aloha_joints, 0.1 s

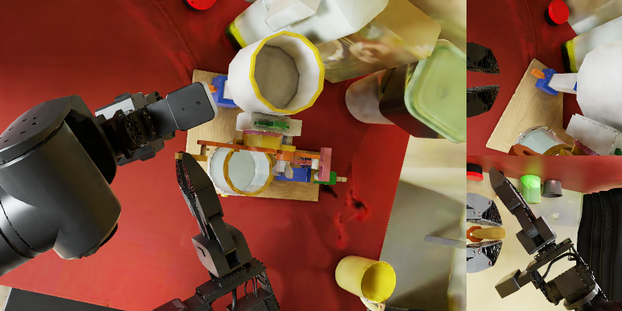R joints -16 -22 68 -108 74 27 -3, 425 151 197, 74 66 10, -9 -5 100, 20. L joints -34 49 -33 -114 42 71 -20, 494 175 91, 38 -44 -82, -76 -65 0, 15. Camera 366 336 868, 12 -35 -93, 28 -89 37
[-0.590, 0.863, -0.570, -1.988, 0.735, 1.235, -0.348, 0.16, -0.276, -0.387, 1.178, -1.891, 1.283, 0.463, -0.049, 0.21]

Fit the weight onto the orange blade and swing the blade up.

[-0.590, 0.863, -0.570, -1.988, 0.735, 1.235, -0.348, 0.17, -0.282, -0.385, 1.172, -1.886, 1.277, 0.462, -0.053, 0.00]
